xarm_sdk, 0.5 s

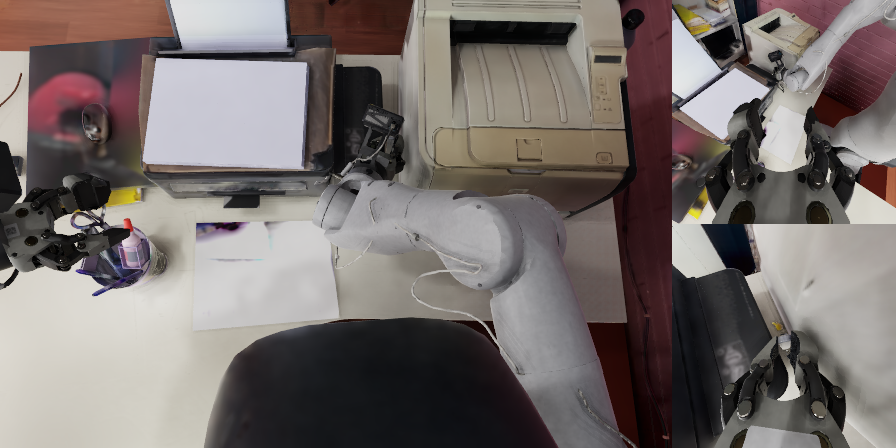R 564 -123 115, 76 -41 -51, -45 -89 4, 16. L 344 272 457, 38 -85 -36, -88 -46 16, 55. Camera 188 5 1017, 23 -1 -97, -4 -100 0
right.set_servo_cartesian([564.4, -122.6, 115.1, 175.3, -59.3, -23.0])
right.set_gripper_position(110)
left.set_servo_cartesian([343.5, 272.3, 456.6, 155.6, -66.7, -39.9])
left.set_gripper_position(390)

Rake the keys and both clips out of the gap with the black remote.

right.set_servo_cartesian([536.1, -121.2, 114.8, 176.5, -59.0, -24.4])
right.set_gripper_position(0)
left.set_servo_cartesian([343.4, 272.1, 456.7, 155.6, -66.8, -39.9])
left.set_gripper_position(392)
